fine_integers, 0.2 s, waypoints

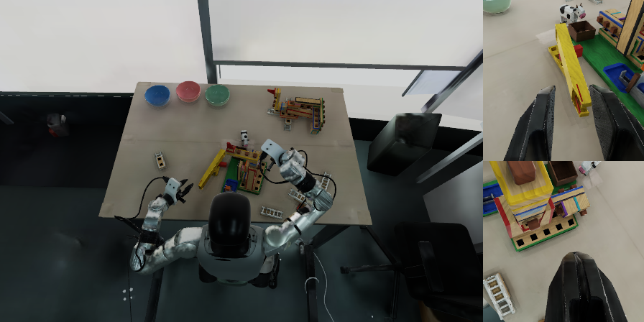R 321 -135 247, 47 30 -83, 78 -58 23, 0. L 256 198 133, 79 -54 -30, -57 -82 1, 27. Camera -180 -18 1139, 48 0 -88, 4 -100 2
32096,-13494,24697,-26042,-14254,-8983,0,25593,19789,13254,21779,-6708,15993,2713

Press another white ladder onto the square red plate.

32139,-15970,23920,-26970,-12511,-9917,0,25572,19761,13260,21772,-6718,15986,2822
